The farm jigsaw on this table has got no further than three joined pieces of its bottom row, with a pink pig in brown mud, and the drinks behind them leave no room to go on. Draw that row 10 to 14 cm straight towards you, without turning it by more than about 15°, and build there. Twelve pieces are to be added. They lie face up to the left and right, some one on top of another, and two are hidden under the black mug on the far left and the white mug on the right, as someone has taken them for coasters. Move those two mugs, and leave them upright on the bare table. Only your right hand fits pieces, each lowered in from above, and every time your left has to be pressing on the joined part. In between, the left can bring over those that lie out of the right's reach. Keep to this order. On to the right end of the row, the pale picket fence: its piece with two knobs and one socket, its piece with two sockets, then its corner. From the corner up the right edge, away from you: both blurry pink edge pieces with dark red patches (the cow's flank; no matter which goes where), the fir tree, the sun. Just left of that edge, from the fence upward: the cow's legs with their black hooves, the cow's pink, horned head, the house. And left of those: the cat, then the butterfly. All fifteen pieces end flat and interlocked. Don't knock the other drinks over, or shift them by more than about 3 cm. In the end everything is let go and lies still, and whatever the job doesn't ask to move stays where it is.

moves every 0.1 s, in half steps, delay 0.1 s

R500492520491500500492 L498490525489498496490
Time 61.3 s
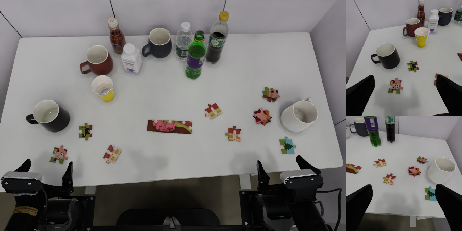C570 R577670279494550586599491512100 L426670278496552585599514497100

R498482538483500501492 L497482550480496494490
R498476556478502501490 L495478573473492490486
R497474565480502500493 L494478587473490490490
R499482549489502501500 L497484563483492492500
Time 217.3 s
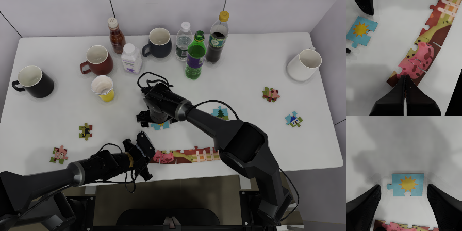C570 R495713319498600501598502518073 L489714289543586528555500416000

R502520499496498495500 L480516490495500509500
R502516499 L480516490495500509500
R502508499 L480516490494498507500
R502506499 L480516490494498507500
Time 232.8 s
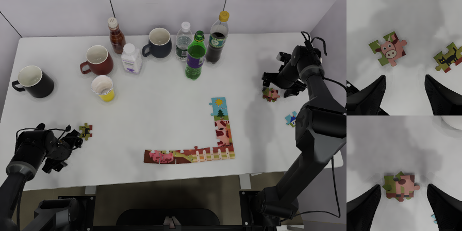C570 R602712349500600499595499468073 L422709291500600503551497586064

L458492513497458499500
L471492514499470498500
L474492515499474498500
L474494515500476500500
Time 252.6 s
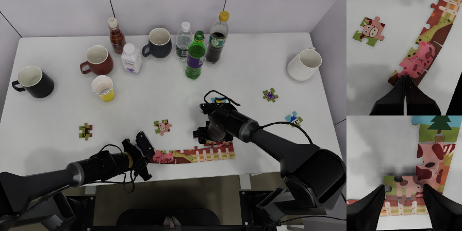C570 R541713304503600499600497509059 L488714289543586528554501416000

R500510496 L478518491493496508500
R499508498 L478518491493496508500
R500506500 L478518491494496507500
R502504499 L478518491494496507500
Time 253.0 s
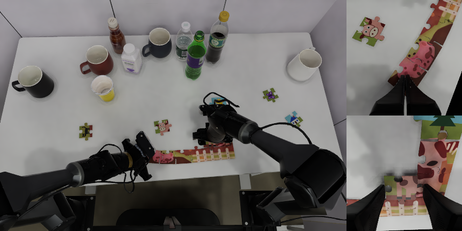C570 R541714303503600499600497508059 L488714289543586528555501416000

R502504499 L478518491493496508500
R502506499 L478518491493496508500
R502508499 L478518491494498507500
R502510499 L478518491493498508500
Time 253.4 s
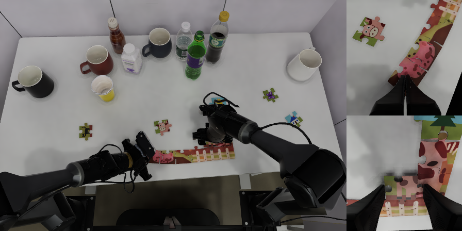C570 R541714303503600499600497508059 L488714290543586529555501416000

R502512499 L478518491493498508500
R502508499 L478518491493496508500
R502506499 L478518491493496508500
R502506499 L478518491493496508500
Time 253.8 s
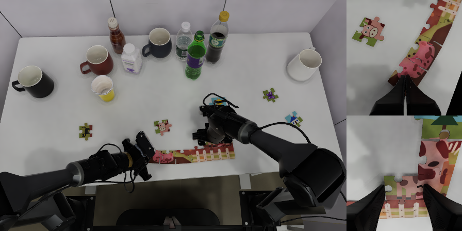C570 R541715303503600499600497508059 L488714290543586528554501416000

R502506499 L480518490493496508500
R502506499 L480518490493496508500
R502506499 L478518491493496508500
R500506500 L478518491493496508500
R500506500 L478518491493496508500
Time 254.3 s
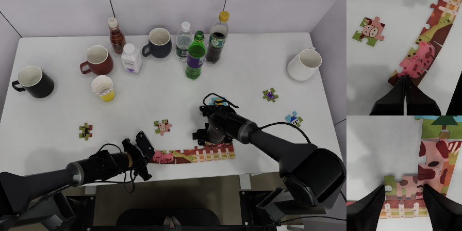C570 R541715303503600499600497508059 L488714290543586528554501416000

R500502500500498500514 L478518491494496507500
R500500500500498500508 L478518491494496507500
L478518491493496508500
L478518491493496508500
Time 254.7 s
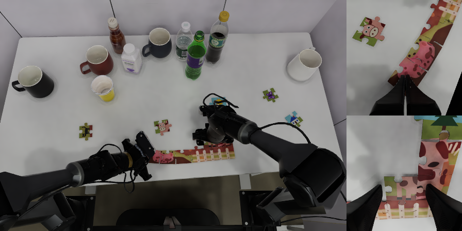C570 R541715303503600500600497508068 L488714290543586528555501416000

L478518491493498508500
L478518491493498508500
L478518491493498508500
L480518490493496508500
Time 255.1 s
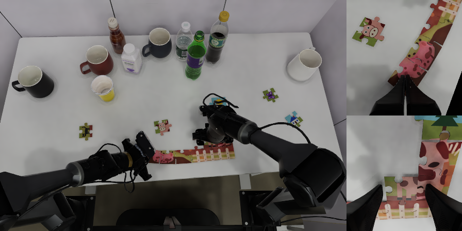C570 R541715303503600500600497508067 L488714290543586528554501416000

L480518490493496508500
L478518491493496508500
L478518491493496508500
L478518491493496508500
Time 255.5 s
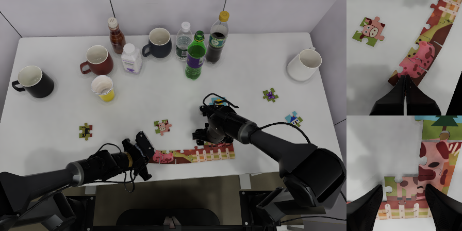C570 R541715303503600500600497509067 L488714290543586528554500416000

R502484499 L478518491494496507500
R502466499 L478518491494496507500
R500468500 L478518491493496508500
R497472504 L478518491493496508500
R494480505 L480518490493498508500
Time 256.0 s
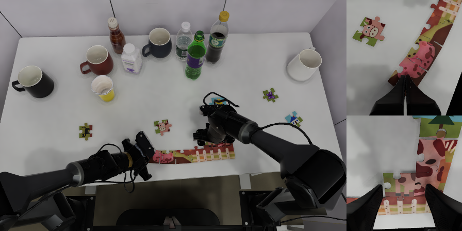C570 R542713303504600498599496509067 L488714290543586528555500416000

R494484505 L480518490493498508500
R510486507504502503481 L478518491493498508500
R520486506503502501481 L477518489493496508500
R529490504502502499492 L479518488493496508500
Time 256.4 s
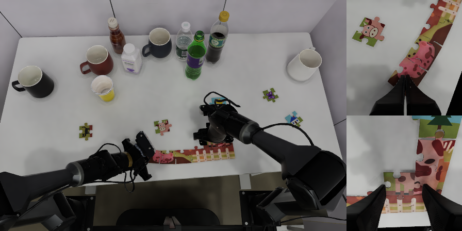C570 R542712303504600499599496510049 L488714290543586528554501416000

R531496501 L480518490493496508500
R526498499 L478518491493496508500
R518500500 L478518491493496508500
R512502501 L478518491493496508500
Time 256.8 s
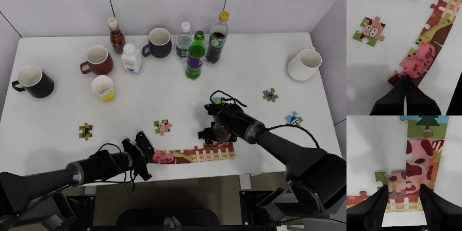C570 R546712303504600499600496509048 L488714290543586528555500416000

R507504501 L478518491495498509500
R504504505 L478518491495498509500
R504502505 L478518491493496508500
R503502505 L478518491493496508500
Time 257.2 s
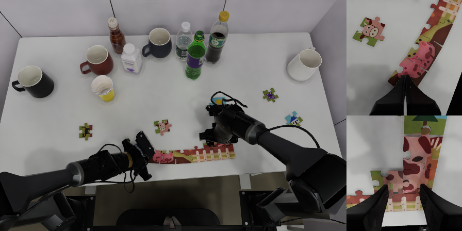C570 R547712302505600498599495509048 L488714290543586529554501416000

R503506505 L478518491493496508500
R503508505 L478518491493496508500
R503510505 L478518491493496508500
R503512505 L478518491493496508500
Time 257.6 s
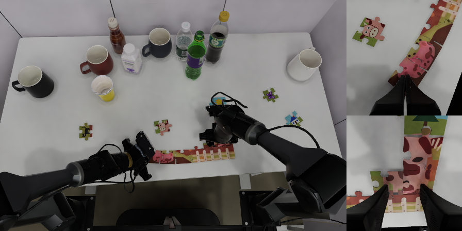C570 R547713302505600498599496509048 L488714290543586529554501416000

R503510505 L480518490493496508500
R503506505 L479518488493496508500
R503504505 L478518491493496508500
R503504505 L478518491493496508500
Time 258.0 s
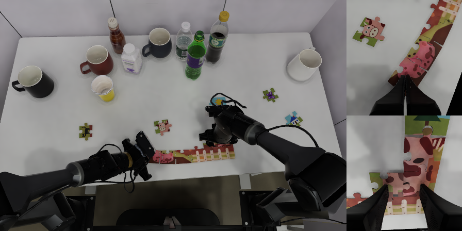C570 R547714302505600499599496509048 L488714290543586529555501416000

R503504505 L478518491493496508500
R503502505 L478518491493496508500
R504502503 L478518491493496508500
R503502501 L478518491493496508500
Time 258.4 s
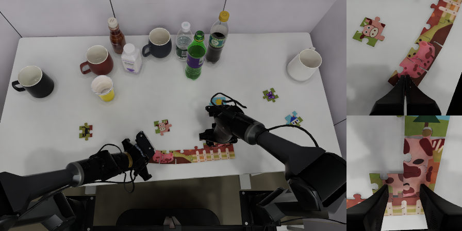C570 R547714303504600499599496509048 L488714290543586529555501416000

L478518491493496508500
R499502503500498500500 L478518491493496508500
R497502504 L478518491493498508500
R494502507 L479518488493498508500
R493502508500496500500 L479518488493498508500
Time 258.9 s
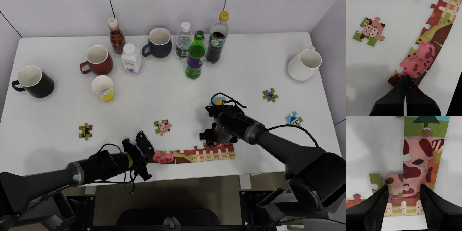C570 R547714303504600499599496509048 L488714290543586528554501416000

R493502508 L478518491493496508500
R494500505 L478518491493496508500
R494500505 L478518491493496508500
R495500504 L479518488493496508500
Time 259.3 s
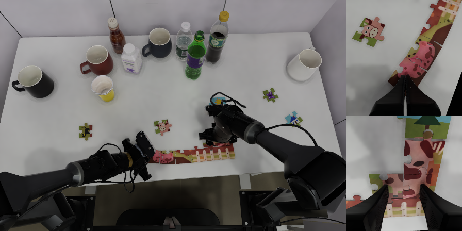C570 R547714303505600499599496510048 L488714290543586528554501416000

R495500504 L479518488493496508500
R495500504 L478518491493496508500
R500500500 L478518491493496508500
L478518491493496508500
L478518491493496508500
L478518491493496508500
L478518491493496508500
L478518491493496508500
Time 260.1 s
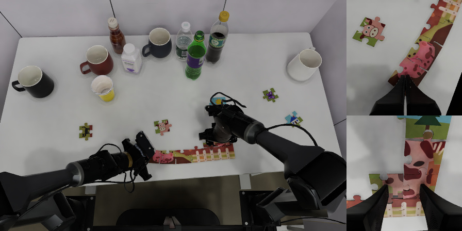C570 R547714303505600499599496511048 L488714290543586528555501416000

L478518491493496508500
L479518488493498508500
L479518488493498508500
L480518490493496508500
L478518491493496508500
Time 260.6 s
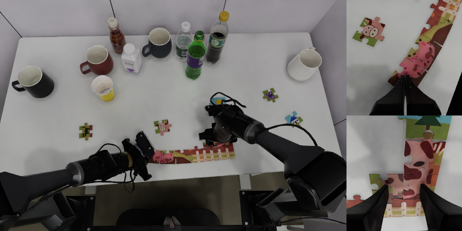C570 R547714303505600499599496511048 L488714290543586528554501416000

L478518491493496508500
R500486500500502500500 L478518491493496508500
R500470500501504497500 L478518491493498508500
R480462505500502500500 L478518491493498508500
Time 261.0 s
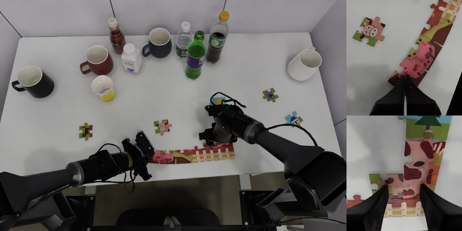C570 R547714304505600499599496511048 L488714290543586528555500416000

R461456512 L479518488493498508500
R437462516501498502507 L479518488493496508500
R419474516499498503507 L480518490493496508500
R425484511 L481516491494496507500
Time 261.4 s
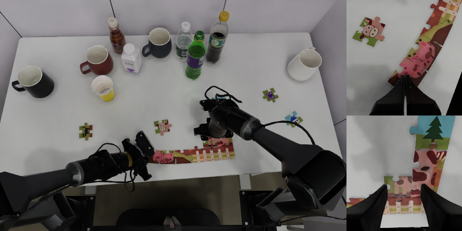C570 R541709307504600501599496512053 L488714290543586528555500416000

R424488512496500502507 L481516491494498507500
R417488512496500502506 L480516490494498507500
R413488512497500504500 L481516489494498507500
R410488511497500504506 L481516491494498507500
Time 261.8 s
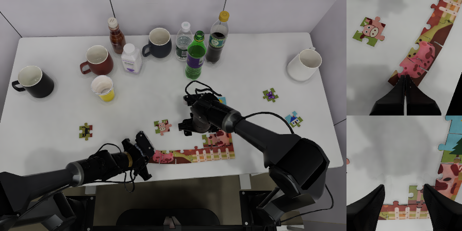C570 R528709311504600501599496514060 L488714290543586528555500416000

R410488511495498504506 L481516491494498507500
R410488511 L481516489494498507500
R416490509497498504507 L481516489494498507500
R427492505497500504507 L480516490494498507500
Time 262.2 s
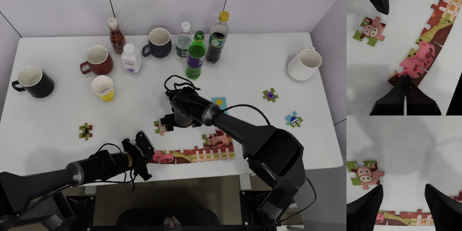C570 R514709315502600501599498515067 L488714290543586528555500417000

R439494502498500505500 L481516491494498507500
R449492500 L481516491494498507500
R456492496 L481516489494498507500
R470490492 L481516489494498507500
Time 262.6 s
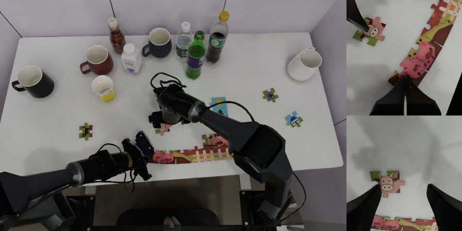C570 R504710318500600502599499516072 L488714290543586528555500417000

R476492491 L481516491494498507500
R478496491 L481518491494498507500
R478498491496500500500 L481516491494498507500
R478498491 L482516491494498507500
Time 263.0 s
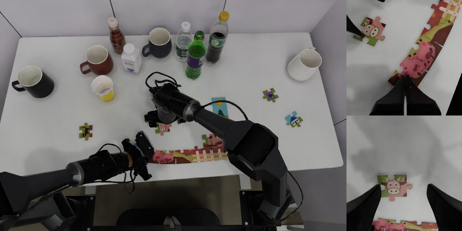C570 R502711319501600502599499516072 L488714290543586528555500417000

R478498491 L481516489494498507500
R478498491 L481516489494498507500
R481494489 L481516491494498507500
R485490487 L481516491494498507500
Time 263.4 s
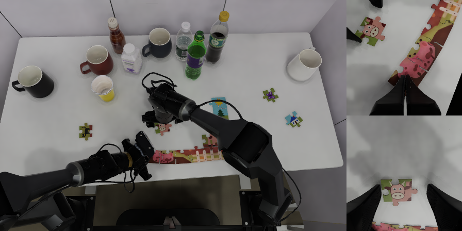C570 R500714319501600501599498517072 L488714290543586528555500417000

R490488487 L481516491494498507500
R490486487 L481516489494498507500
R493488490 L481516489494500507500
R495492494 L481516491494500507500
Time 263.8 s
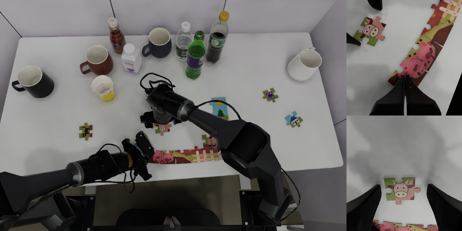C570 R499713318501600500599499516072 L488714290543586528555500417000

R498494496 L481516491494500507500
R500496500 L481516489494498507500
L481516489494498507500
L480518490494496507500
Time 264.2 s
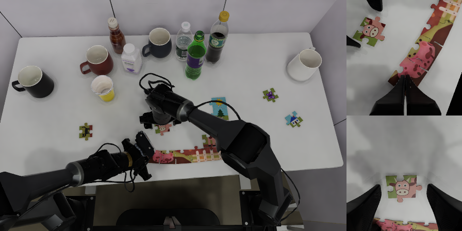C570 R498713318501600499599499516072 L488714290543586528555500416000

L481516491494498507500
L481516491494498507500
L481516489494498507500
L481516489494498507500
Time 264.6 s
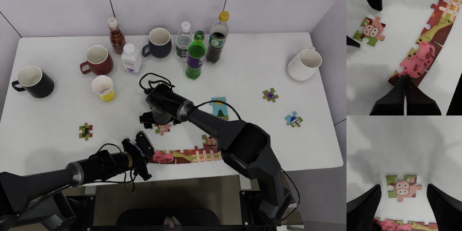C570 R498712318501600500599499516072 L488714290543586528555500416000

L481516489494498507500
L481516491494498507500
R501506497498498501500 L481516491494498507500
R502512495498496501500 L481516491494498507500
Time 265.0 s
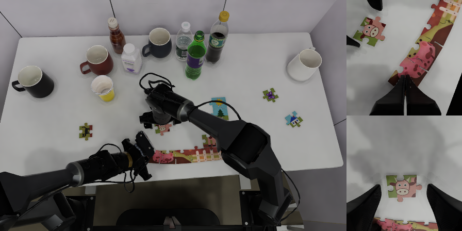C570 R498712318501600500599499516072 L488714290543586528555500417000

R504516494 L481516489494498507500
R505518496 L481516489494498507500
R500520500 L481516489494498507500
R498516501 L481516491494498507500
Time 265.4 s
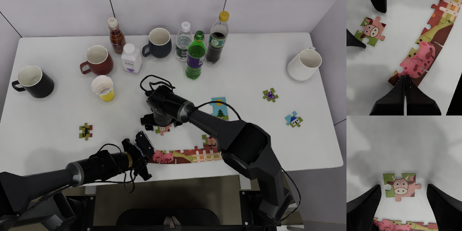C570 R499714316501600498599499517072 L488714290543586529555500417000

R498512501 L481516491494498507500
R498510501 L481516491494498507500
R498508501 L481516489494498507500
R499508503 L481516489494498507500
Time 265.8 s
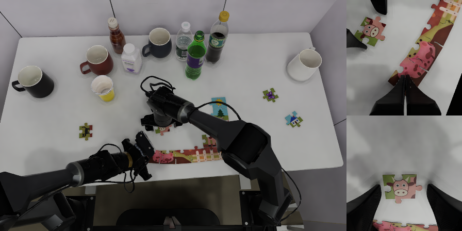C570 R499715316501600498599499517072 L488714290543586529555500417000

R499508503 L482516491494498507500
R500508500 L481516491494498507500
R500506500 L481516491494498507500
R500504500 L481516491494498507500
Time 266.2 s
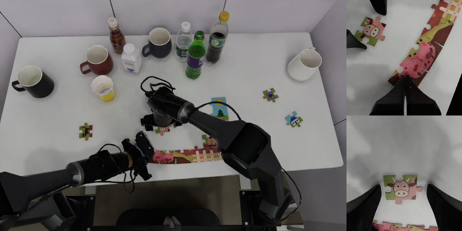C570 R499715317500600499598500518072 L488714290543586529555500417000

R502504499 L481516489494500507500
R500504500 L481516489494500507500
R500504500 L481516489494498507500
L481516489494498507500
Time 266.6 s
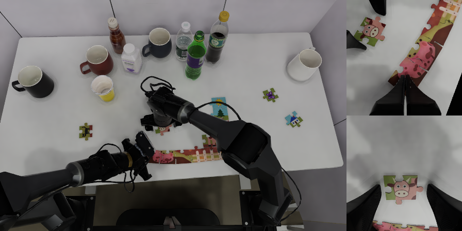C570 R499715317500600499598500518072 L488714290543586528555500416000

L481516491494498507500
L481516491494498507500
L480516490494498507500
R500502500499498498481 L481516489494498507500
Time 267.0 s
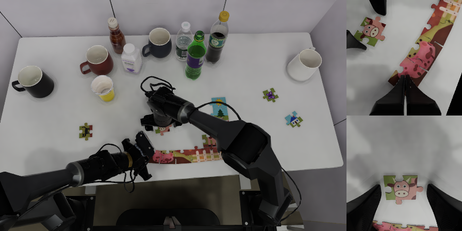C570 R499715317500600499598500518072 L488714290543586529555500417000

R500502500499498498481 L481516489494498507500
R502502499499498498490 L480516490494498507500
R503502501499498498494 L481516491494498507500
R503502501499498498494 L481516491494498507500
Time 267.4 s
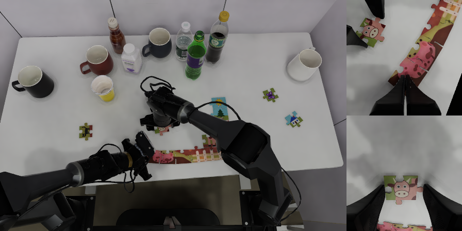C570 R498715317500600499598501518059 L488714290543586529555500417000

R503502501500500500494 L481516489494498507500
R503486501500500500504 L481516489494498507500
R502472499 L481516489494498507500
R519460498502502499500 L481516491494498507500
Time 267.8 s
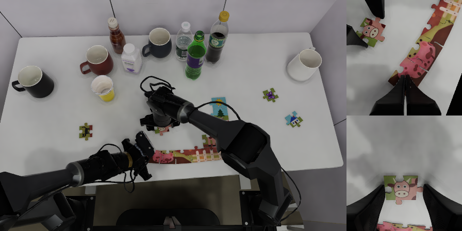C570 R498715316500600498598500519059 L488714290543586529555500417000

R535450499 L481516491494498507500
R557452500504506503490 L481516491494498507500
R580460502505508502490 L481516489494498507500
R579472503505508502504 L481516489494500507500
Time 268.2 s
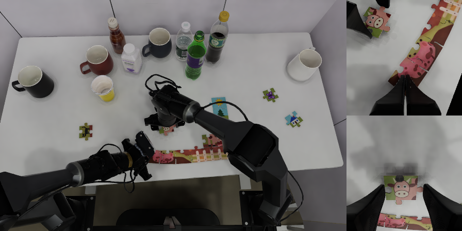C570 R507711315502600497599499517059 L488714290543586529555500417000

R578478506505508502490 L482516491494500507500
R579480507505506502492 L481516491494498507500
R583482507505506502490 L481516489494498507500
R562482509507506501490 L481516489494498507500
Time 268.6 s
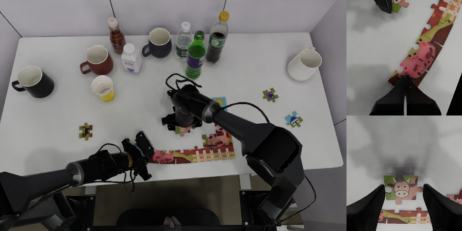C570 R518710314503600496599498513059 L488714290543586528555500416000

R559486508507506501490 L481516489494498507500
R559490508507506501490 L481516491494498507500
R561492507505506502490 L481516491494498507500
R552492507505504502490 L481516491494498507500
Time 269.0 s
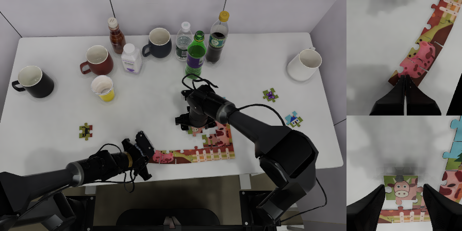C570 R530710314504600496600496509059 L488714290543586529555500417000

R541490507507504501490 L481516489494498507500
R530492508508502503490 L481516489494498507500
R524496509508502503490 L481516489494498507500
R519498509506502504490 L481516491494498507500
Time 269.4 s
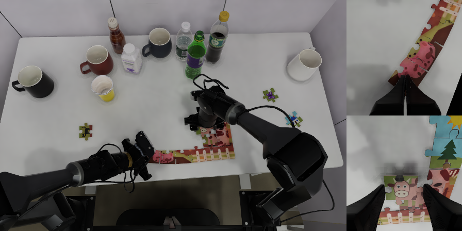C570 R536711314505600496600496508059 L488714290543586529555500417000

R517496508506502504490 L481516491494498507500
R515496508508502503490 L480516490494498507500
R514496507507502501490 L481516489494498507500
R514496507507502501490 L481518489494498507500
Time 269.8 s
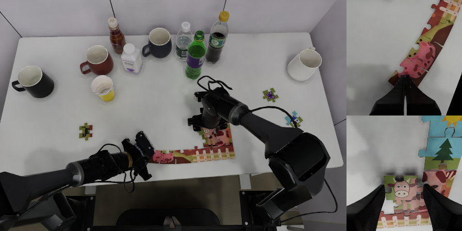C570 R538714314504600496600496507059 L488714290543586529555500417000

R511492508505502502490 L481516489494498507500
R506488508506502504490 L481516491494498507500
R503486507506500504490 L481516491494498507500
R502486508506500504490 L481516491494498507500
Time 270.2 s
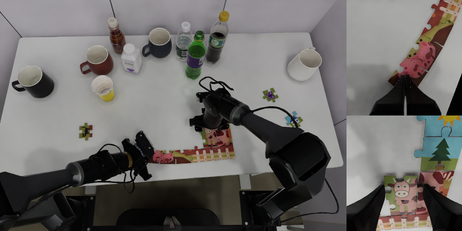C570 R540714314505600496600495507059 L488714290543586529555500417000

R501486506506502504490 L481516489494498507500
R501486506506502504490 L481516489494500507500
R501488506 L481516489494500507500
R502494504 L480516490494498507500
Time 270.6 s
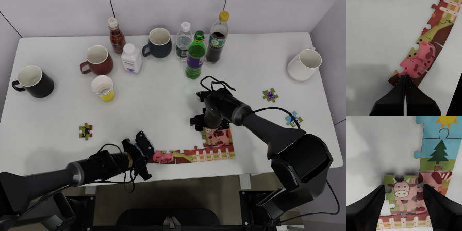C570 R540713315503600498600497507059 L488714290543586529555500416000

L481516489494498507500
L481518489494498507500
L481516491494498507500
L481516491494498507500
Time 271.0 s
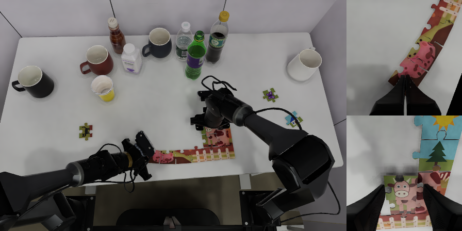C570 R540713315503600498600497507059 L488714290543586529555500417000

R504502498 L480516490494498507500
R507506497502498499490 L481516489494498507500
R505508497 L481516489494498507500
R504510498 L481516489494498507500
R501506502 L481516491494498507500
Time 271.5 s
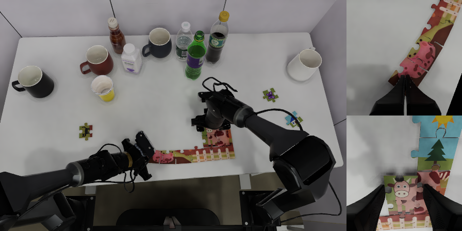C570 R541714314503600499600497507059 L488714290543586529555500417000

R501504502 L481516491494498507500
L481516491494498507500
L481516489494498507500
R500504500 L481516489494498507500
R500506500 L481516489494498507500
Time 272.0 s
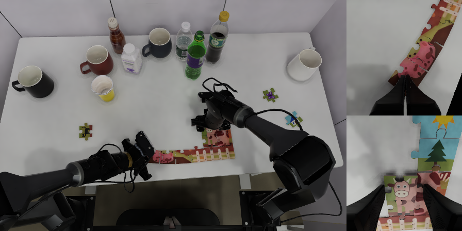C570 R541714314503600499600497507059 L488714290543586529555500417000

R500510500 L481516491494498507500
R502512499 L481516491494498507500
R501512497 L480516490494498507500
R501510497 L481516489494500507500
